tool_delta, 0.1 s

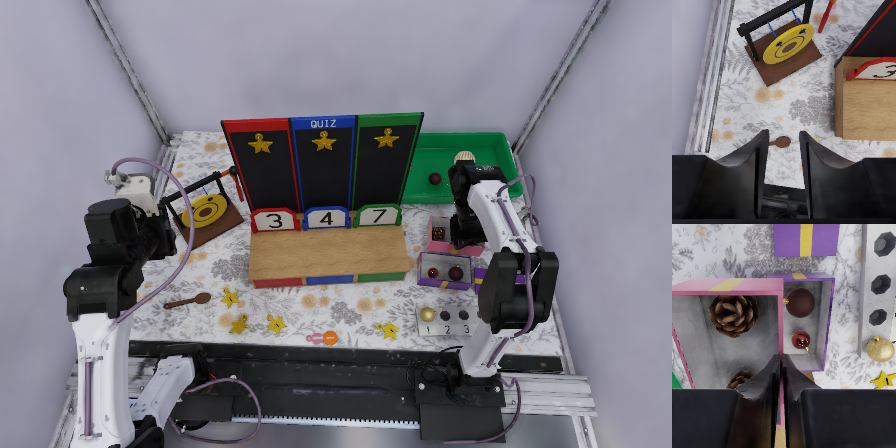R 314 865 452, 36 93 -8, -14 -3 -99, 3. L -344 696 387, -9 58 81, 99 1 10, 28. Camera 999, 0 86 51, 100 -1 0

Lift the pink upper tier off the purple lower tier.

R494451538503500499497 L500500500500500500501
